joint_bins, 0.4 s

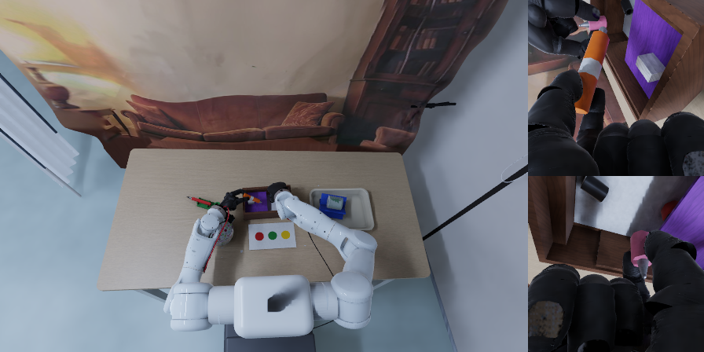R joints -44 -63 19 -85 -39 36 29, 529 -37 88, -2 52 -86, -96 22 15, 16, tips 12 -135 186, 8 -161 188, -5 -135 119, 4 -134 105, 26 -135 103. L joints 83 -69 -74 -86 -1 10 -17, 520 81 139, 23 -96 18, 83 10 -54, 16, tips 21 138 189, 21 166 184, -2 143 106, 14 142 90, 39 133 86. Camera -103 27 1410, 50 -2 -87, -4 -100 0

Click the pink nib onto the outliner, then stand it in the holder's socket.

84 180 167 69 166 109 80 0 128 128 128 128 128 128 128 128 128 128 128 128 128 128 128 152 112 119 96 102 142 127 0 128 128 128 128 128 128 128 128 128 128 128 128 128 128 128
